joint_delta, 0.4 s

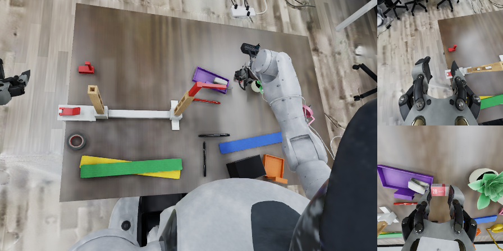R joints -37 -68 59 -64 -58 24 83, 558 -269 72, 24 -3 -97, -13 -99 0, 43. L joints -33 20 35 -108 12 -10 -24, 434 490 270, 82 -16 -56, -19 -98 0, 47. Camera 141 208 875, 24 -26 -94, -6 -96 26

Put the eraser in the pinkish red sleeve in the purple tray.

R548443436529514496497457 L500500500500500500500501
